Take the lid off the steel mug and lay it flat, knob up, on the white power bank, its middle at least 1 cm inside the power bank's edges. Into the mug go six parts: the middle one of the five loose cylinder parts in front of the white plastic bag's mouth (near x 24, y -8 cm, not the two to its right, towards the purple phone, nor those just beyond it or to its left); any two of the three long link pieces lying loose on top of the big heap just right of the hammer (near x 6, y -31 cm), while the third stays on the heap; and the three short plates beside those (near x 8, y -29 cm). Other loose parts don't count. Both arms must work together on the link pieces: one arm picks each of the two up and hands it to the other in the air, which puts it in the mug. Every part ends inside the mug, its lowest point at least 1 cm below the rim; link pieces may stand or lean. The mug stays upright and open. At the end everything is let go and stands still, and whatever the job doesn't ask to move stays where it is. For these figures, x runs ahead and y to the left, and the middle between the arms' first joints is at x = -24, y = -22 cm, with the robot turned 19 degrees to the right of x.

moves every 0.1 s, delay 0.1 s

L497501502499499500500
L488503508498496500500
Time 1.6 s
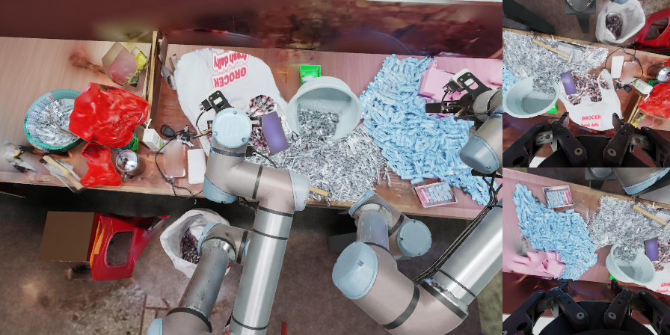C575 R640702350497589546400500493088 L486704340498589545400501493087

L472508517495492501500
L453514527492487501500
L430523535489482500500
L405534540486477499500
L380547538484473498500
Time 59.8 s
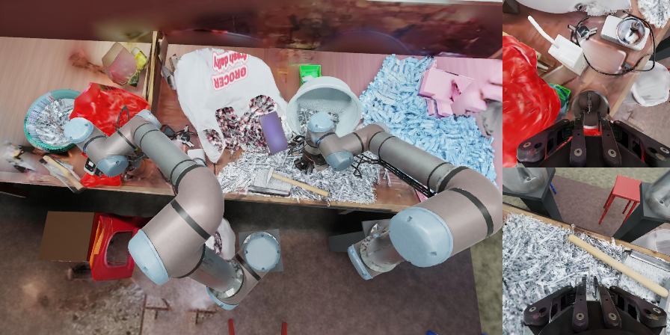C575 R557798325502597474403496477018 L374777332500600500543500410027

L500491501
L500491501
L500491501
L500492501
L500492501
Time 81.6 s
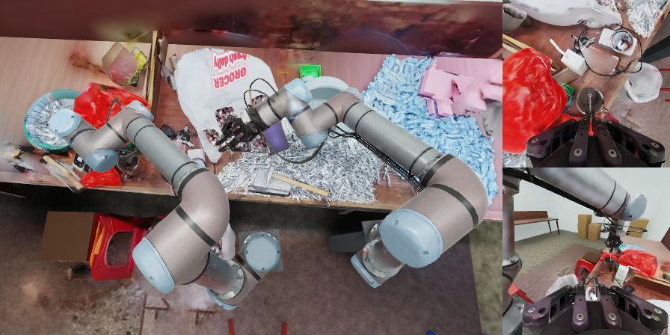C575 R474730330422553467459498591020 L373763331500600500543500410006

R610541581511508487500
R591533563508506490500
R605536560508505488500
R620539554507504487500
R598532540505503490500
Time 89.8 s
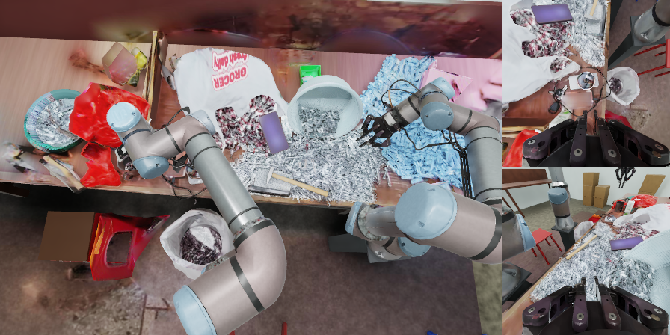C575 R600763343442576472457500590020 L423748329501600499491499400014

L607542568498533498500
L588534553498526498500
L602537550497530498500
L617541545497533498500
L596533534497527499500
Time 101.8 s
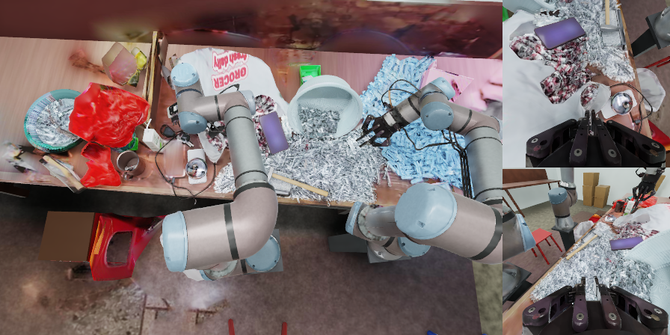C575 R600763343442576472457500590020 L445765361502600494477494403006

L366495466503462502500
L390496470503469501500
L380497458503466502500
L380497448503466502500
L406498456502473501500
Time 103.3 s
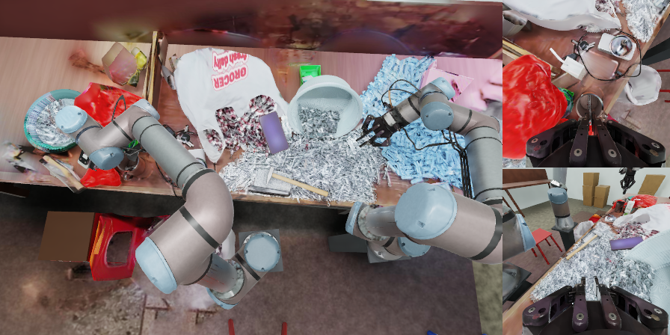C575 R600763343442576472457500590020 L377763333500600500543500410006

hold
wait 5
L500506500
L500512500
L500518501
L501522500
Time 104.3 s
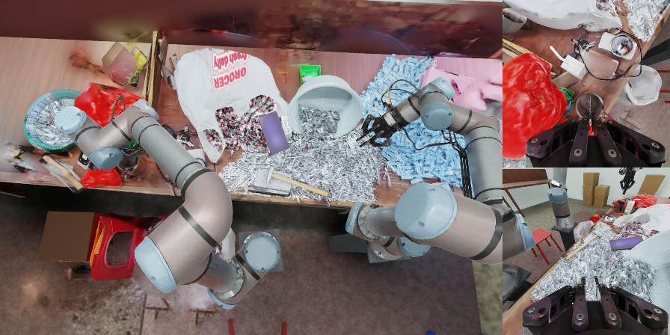C575 R600763343442576472457500590020 L377764333501600500543500410006

L501524500
L501524500
L501525500
L500525500
L500525500
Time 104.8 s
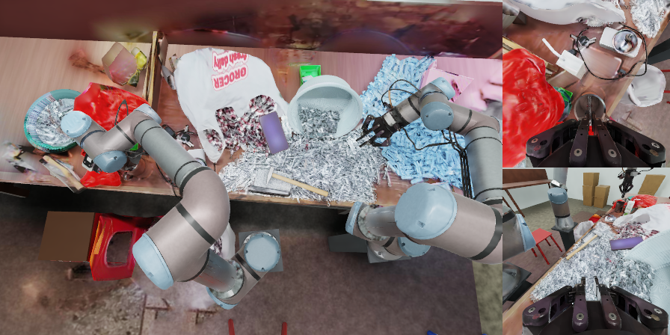C575 R600763343442576472457500590020 L377771333500600500543500410006

L500525500
L500525500
L501525500
L501525500
L501525500
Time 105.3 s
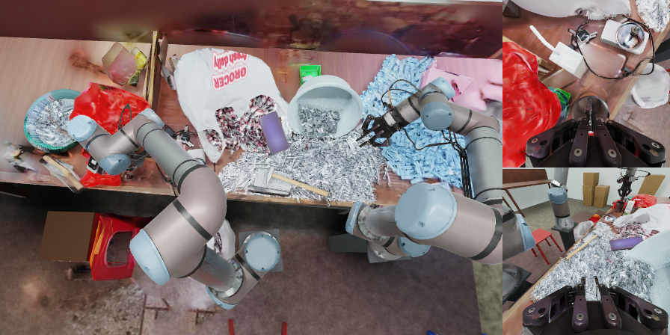C575 R600763343442576472457500590020 L377779333500600500543500410006

L501526500
L501526500
L501526500
L501525500
L500521500
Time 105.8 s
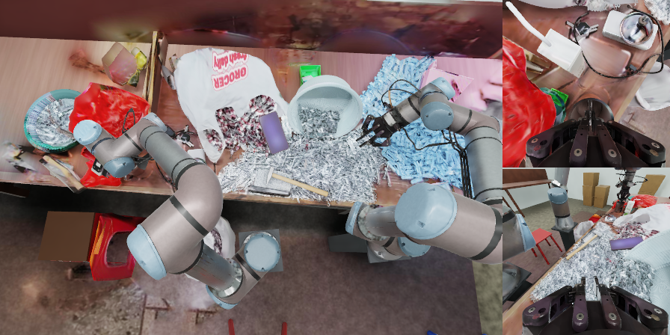C575 R600763343442576472457500590020 L377786333500600500543500410006

L500517500
L500511500500500500508
L501507500500500500508
L501504500500500500508
L501502500500500500508
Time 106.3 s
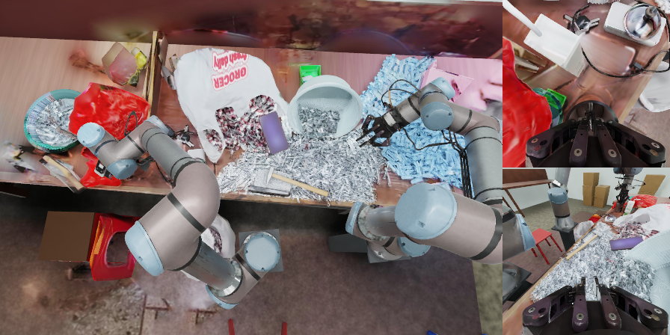C575 R600763343442576472457500590020 L377790333500600500543500410012

hold
hold
hold
hold
hold
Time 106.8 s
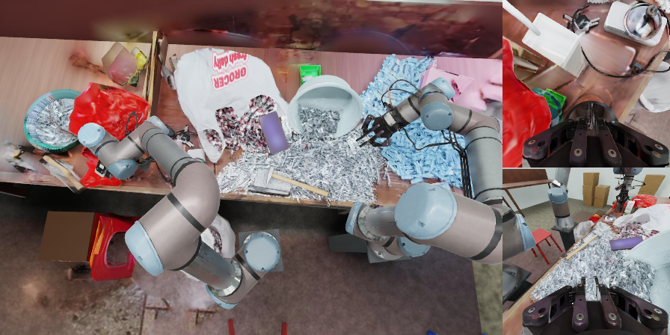C575 R600763343442576472457500590020 L377790333501600500543500410014

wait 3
L499478500
L499456500
L506436498500503501500
L513423497500505501500
L531426492500511501500
L546431488500515500500
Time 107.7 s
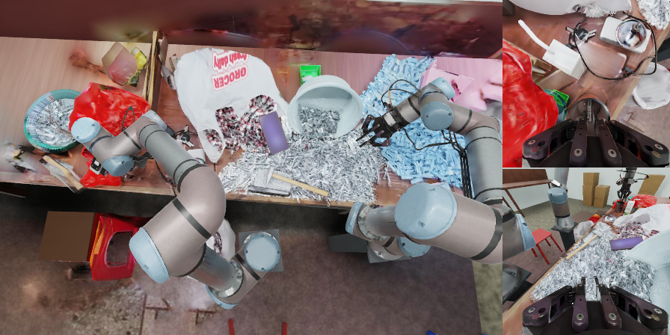C575 R600763343442576472457500590020 L379776333500600500541499409014

L558438484500519500500
L567444481500522500500
L571447480500524500500
L573448480500524500500
L574449480500525500500
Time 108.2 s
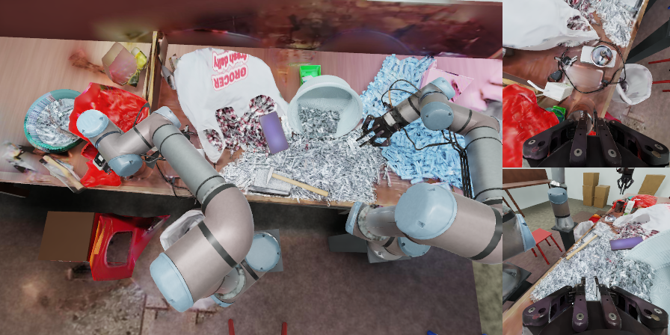C575 R600763343442576472457500590020 L397758328500600500521500402014

L574450480500525500500
L556462484500519500500
L538474488500513500500
L522485493500507500500
L511492496500503500500
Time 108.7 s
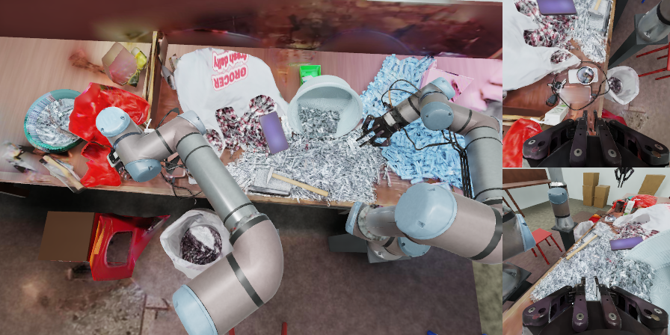C575 R600763343442576472457500590020 L415746323500600500501500400014

L505496498
L502498499
L501499499
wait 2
L504500502500502500500
L512504512500505500500
L526510526500509500500
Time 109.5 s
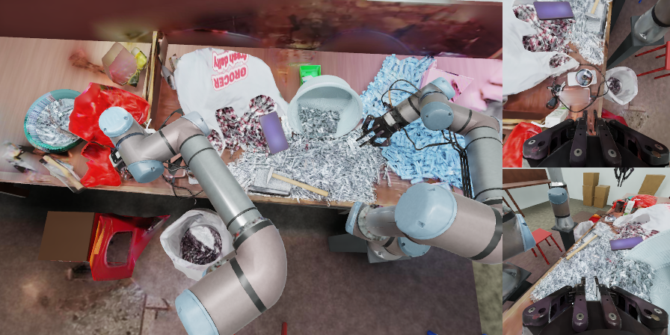C575 R600763343442576472457500590020 L416746323500600500499500400014

L543518542500515499500
L563526557499521499500
L585534567499527498500
L607541573498533498500
L588533557499527498500
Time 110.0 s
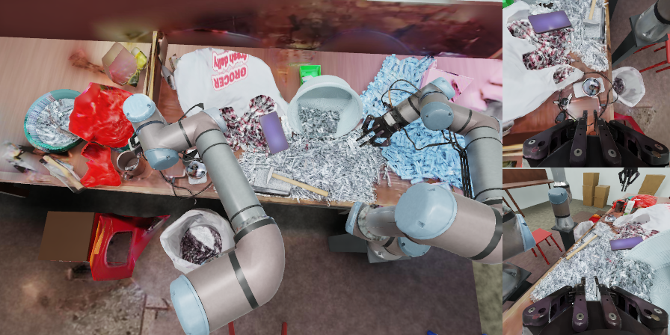C575 R600763343442576472457500590020 L434752339501600499479499402014

L603536555498530498500
L619540550498533498500
L598533538498527499500
L616538534498531499500
L631541525497535499500
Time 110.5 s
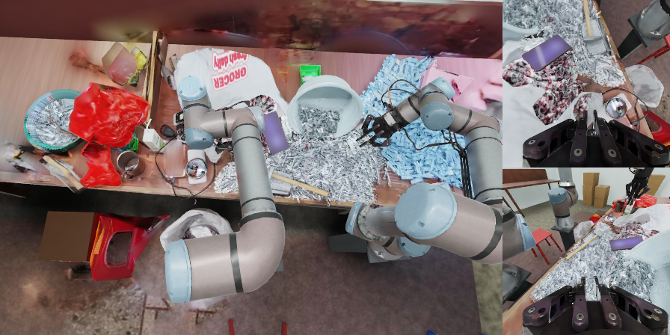C575 R600763343442576472457500590020 L465763354502600496450498414014

L607534517498528499500
L623538508498532499500
L631540497497535499500
L606532494498528499500
L614535484497531499500
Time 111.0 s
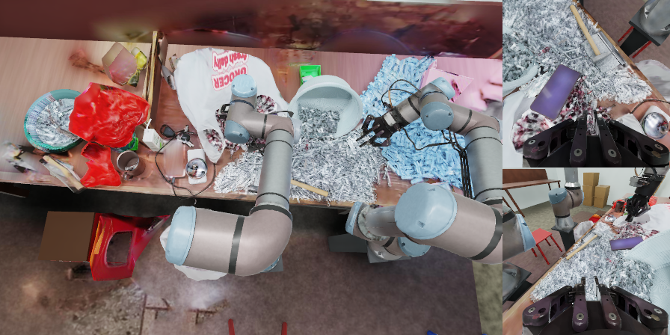C575 R600763343442576472457500590020 L499773358502600493426497433014

L616536473497533499500
L621538463497535500500
L595530467498528500500
L589529461498527500500
L580527459498526500500
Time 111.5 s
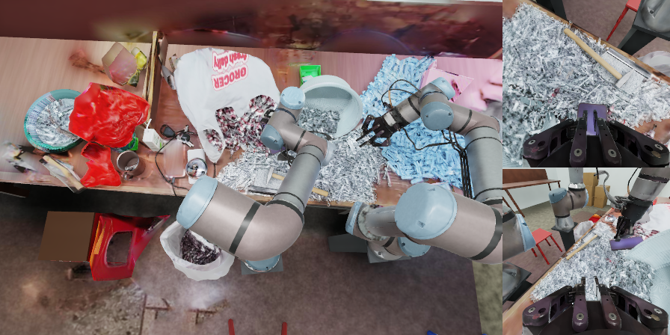C575 R600763343442576472457500590020 L532784350499600490408496461014

L573526457498524500500
L563523460498522500500
L547517468499517500500
L530511478499511500500
L517507487499506500500
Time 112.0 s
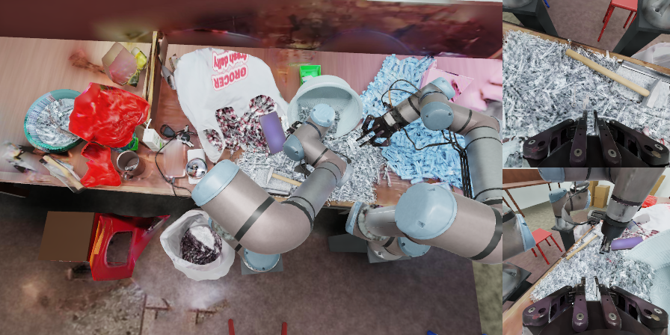C575 R600763343442576472457500590020 L554791338497599489401495485014

L509504493500503500500
L504502497
L502501499
hold
hold
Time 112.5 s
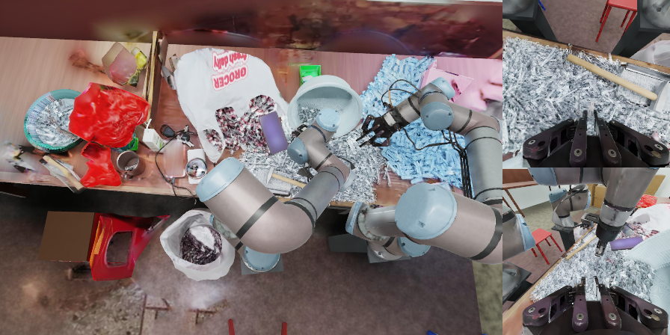C575 R600763343442576472457500590020 L556792336497599489401495487014

hold
L500503500
L500505500
L500507499
L499508499
L499508499
L499507499
L500506499
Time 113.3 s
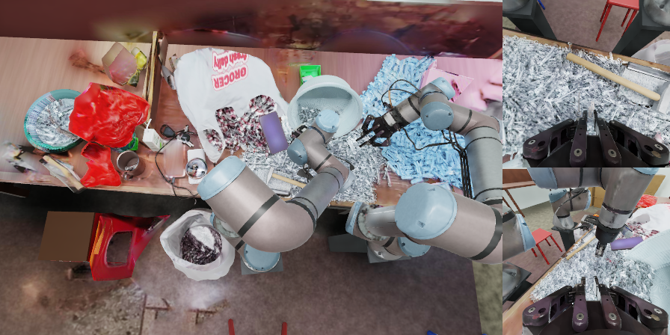C575 R600763343442576472457500590020 L556794336497599489401495487014

L500506499
L500506499
L500505499
L500505499
L500505499
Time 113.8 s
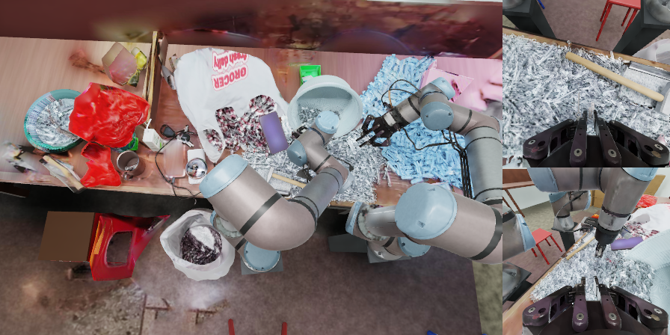C575 R600763343442576472457500590020 L556795336497599489401495487014

L499505500
L499505500
L499505500
L499504499
L499504499
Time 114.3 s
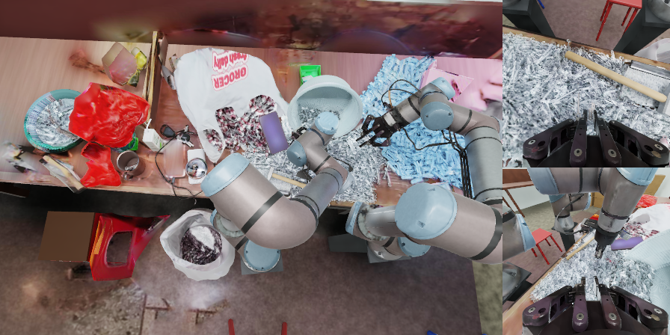C575 R600763343442576472457500590020 L556797336497599489401495487014

L500504499
L500504500
L500503500
L500502500
hold
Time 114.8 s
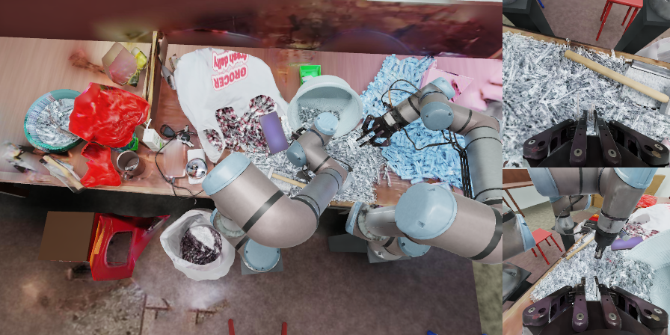C575 R600763343442576472457500590020 L556798335497599489401495487014

hold
hold
hold
L500501500
hold
hold
hold
hold
L500500500
L500501500
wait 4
L500500499500500498500
L500501499500500496500
L500501499500500497500
L499500499
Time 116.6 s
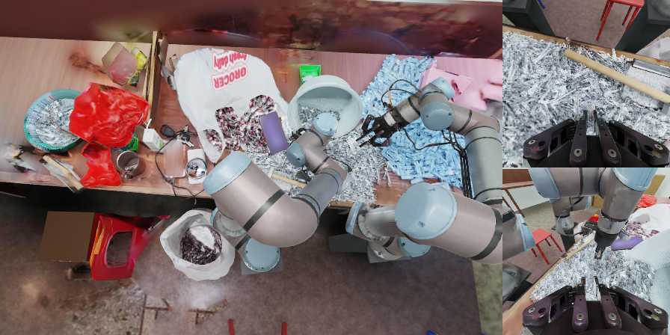C575 R600763343442576472457500590020 L556798335498599489401497487013

hold
hold
hold
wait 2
L499500499500500500491
L499500499500500500491
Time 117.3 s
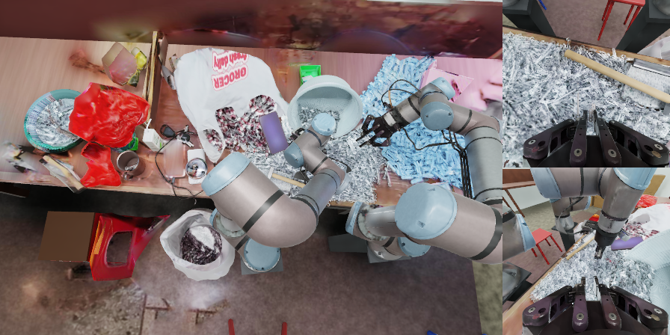C575 R600763343442576472457500590020 L556798335499599490401498487013

L499500499500500500491
hold
L499497499
L499497500
L499497500
L500498500
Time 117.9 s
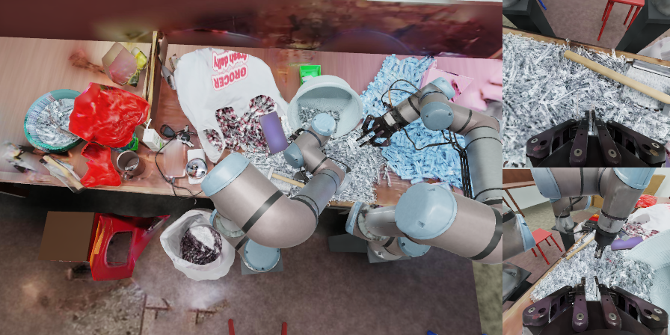C575 R600763343442576472457500590020 L556798335499599489401498487006

hold
hold
hold
hold
hold
L500500500
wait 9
L501478501
L501456502
L486445497
L470442492
L455445487
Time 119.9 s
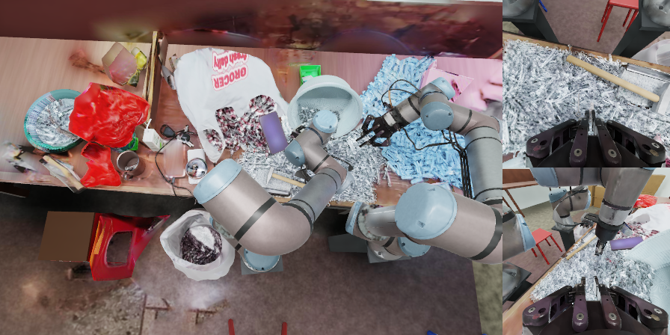C575 R600763343442576472457500590020 L554789335499599489401498487006

L445449484
L455462487
L468475490
L481486494
L490493497
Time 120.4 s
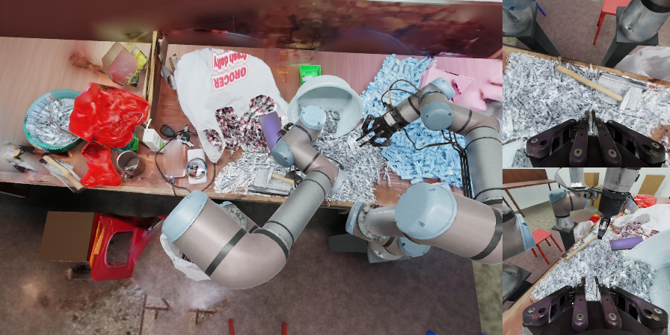C575 R600763343442576472457500590020 L542777331499599490401498487006

L495497499
L497499499
hold
hold
hold
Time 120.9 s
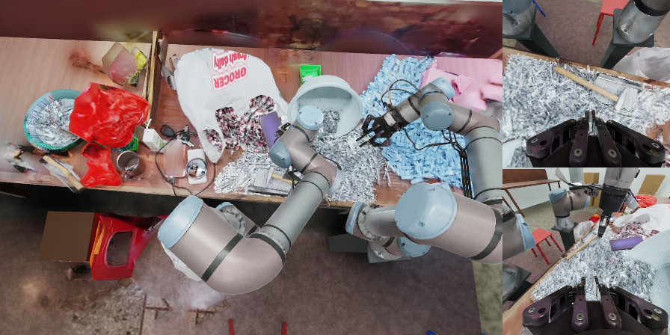C575 R600763343442576472457500590020 L540776331499599490401498487006

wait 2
L498499503500499500500
L492497510500495500500
L482495521501489500500
L469491535501482500500
L452489547501474501500
L434486558502467501500
L413484566502460501500
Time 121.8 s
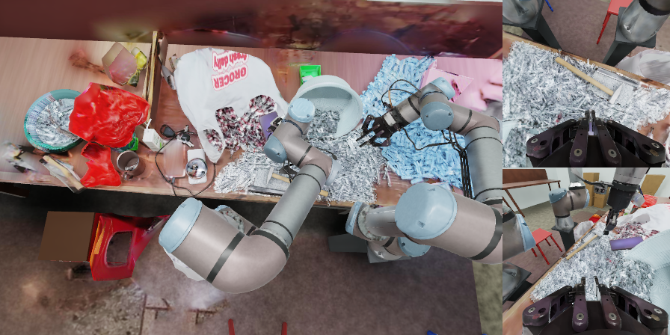C575 R600763343442576472457500590020 L532774340501600490404498471006

L392483569502454502500
L410486553502464501500
L394486550502460502500
L375486545502457502500
L397489534501465501500
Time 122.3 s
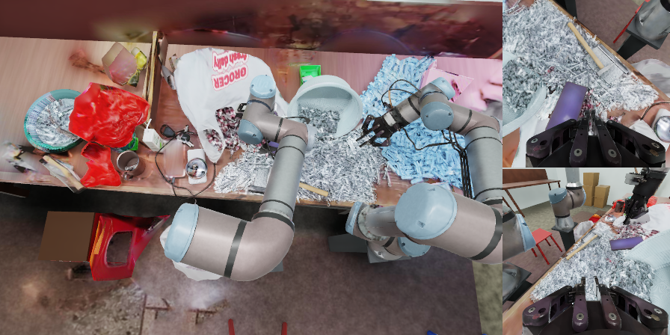C575 R600763343442576472457500590020 L503769358503600493425498434006

L375489529501460501500
L355489520502456502500
L381491513501464502500
L360491502501459502500
L396494498501470501500
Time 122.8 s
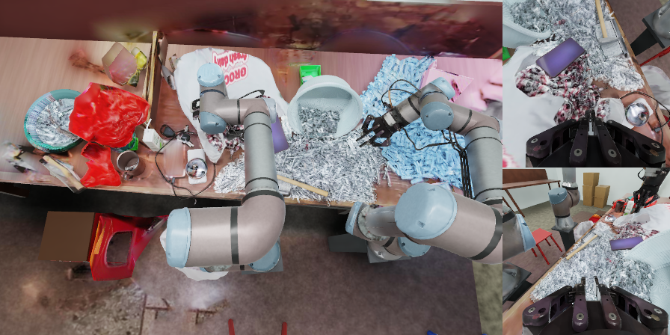C575 R600763343442576472457500590020 L468766365503600496455498411006

L375493486501465502500
L358493473501460502500
L383495474501467502500
L370495461501464502500
L366496448501463502500
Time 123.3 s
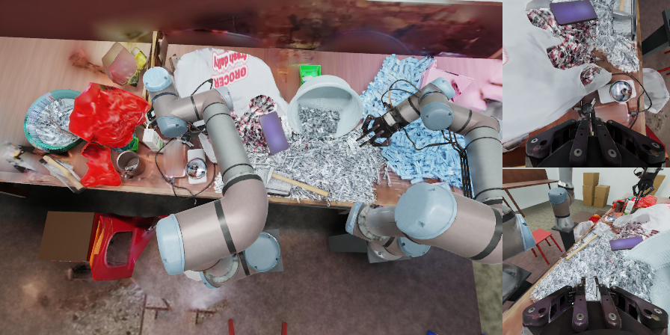C575 R600763343442576472457500590020 L427764360502600498494499400006

L394497456501471501500
L391498446500469501500
L397498441500470501500
L401499437500471501500
L413499440500474501500
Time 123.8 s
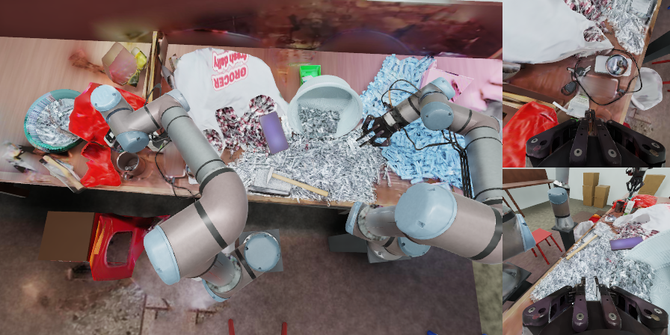C575 R600763343442576472457500590020 L393763345501600500527499404006

L434500452500480501500
L457500467500487501500
L475501481500492501500
L487501490500496501500
L493501496
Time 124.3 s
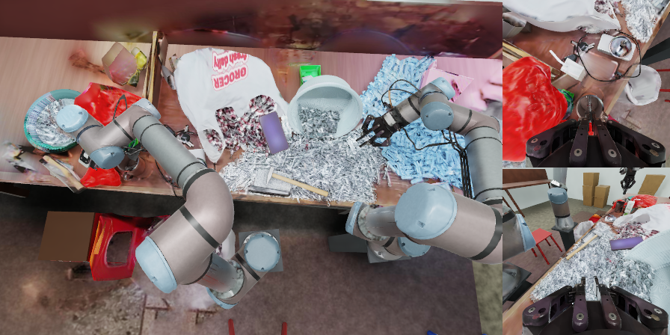C575 R600763343442576472457500590020 L378763334500600500542500409006

L496500499
L498500500
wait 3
L499506501
L499512501
L499518501
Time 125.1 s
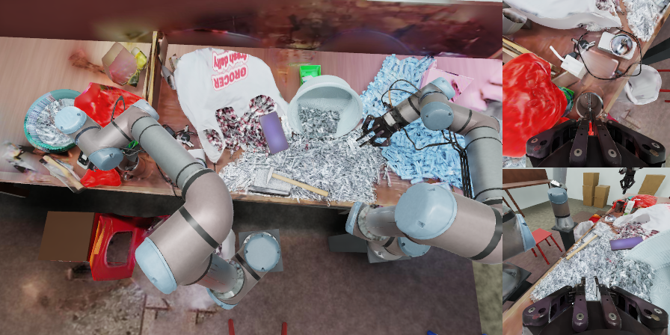C575 R600763343442576472457500590020 L376763333500600500543500410006

L500523500
L500525500
L500526500
L500526499
L500526499
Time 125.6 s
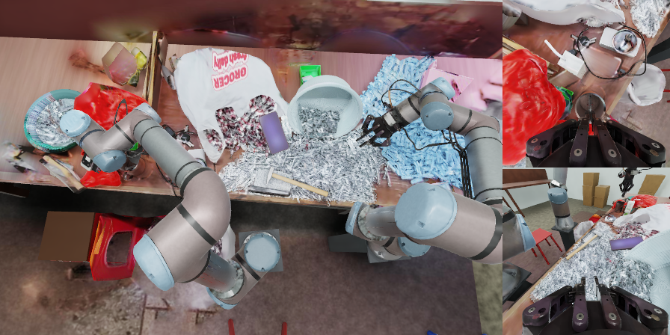C575 R600763343442576472457500590020 L376770333500600500543500410006

L500526499
L501526500
L501526500
L501526500
L501526500
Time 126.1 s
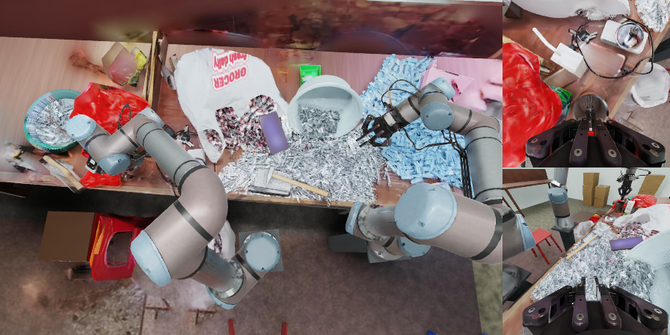C575 R600763343442576472457500590020 L376777333500600500543500410006

L501526500
L500526500
L500526500
L500526500
L501526500
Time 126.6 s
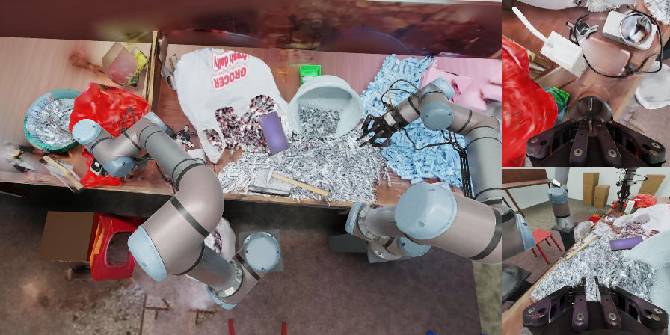C575 R600763343442576472457500590020 L376784333500600500543500410006

L501522500
L501518500
L501513500500500499508
L501508500500500499508
L501505500500500499508
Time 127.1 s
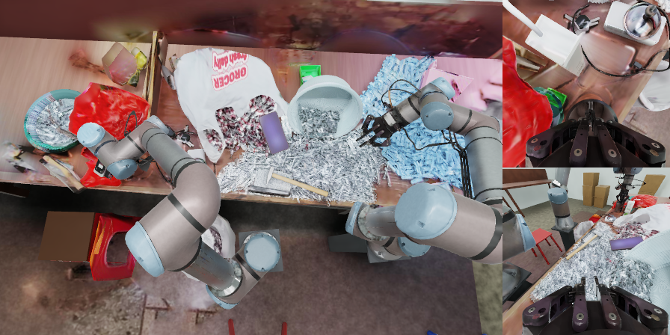C575 R600763343442576472457500590020 L376790333500600500543500410006

L501503500500500499508
L500502500
hold
hold
hold
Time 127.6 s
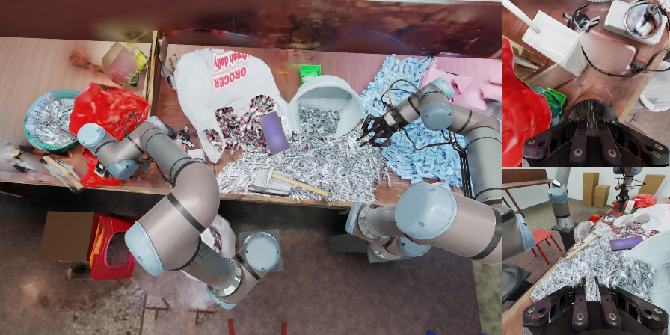C575 R600763343442576472457500590020 L376790333500600500543500410014

hold
hold
hold
hold
L501478500
L501456500
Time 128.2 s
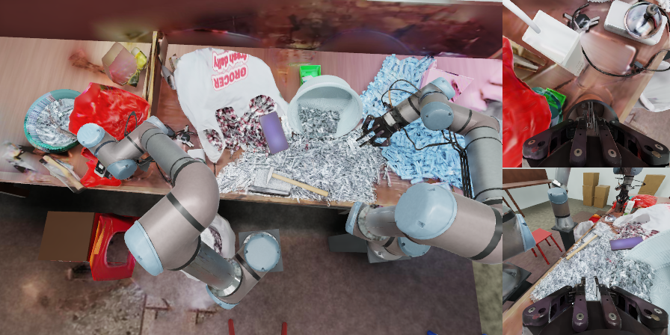C575 R600763343442576472457500590020 L376791333501600500543499410014

L507436498500502501500
L514423497500505501500
L532425492500511501500
L547431489500516501500
L560438485500520501500
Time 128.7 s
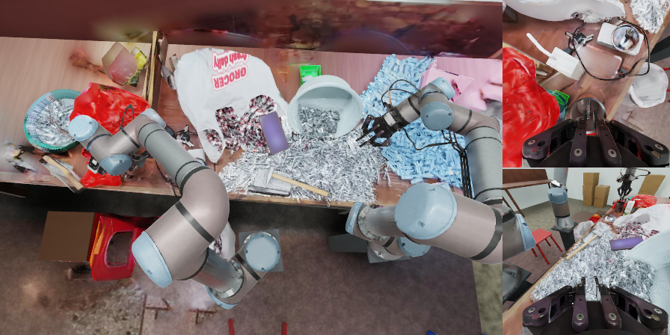C575 R600763343442576472457500590020 L381771332500600500538499408014

L568444482500522500500
L572447481500523500500
L574449481500524500500
L557462485500519500500
L557462485500519500500
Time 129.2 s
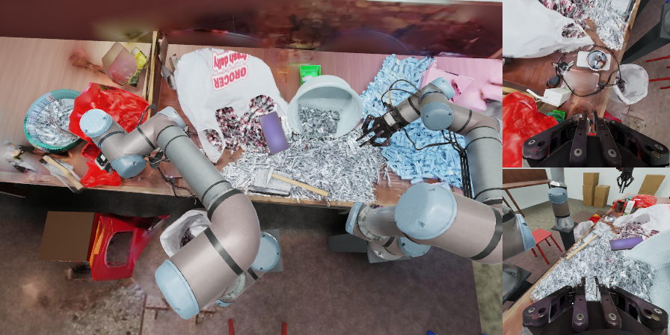C575 R600763343442576472457500590020 L401755327500600499516499401014

L559462485501519500500
L547470488501515500500
L534478491501511500500
L520487494500506500500
L510493497500503500500
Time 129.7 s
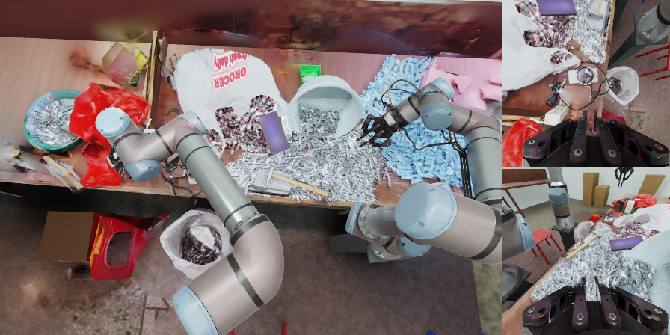C575 R600763343442576472457500590020 L415746323501600500501500400014

L505497498
L503498499
L502499499
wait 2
L504501503500502500500
L512505512500505500500
L526511526499510499500
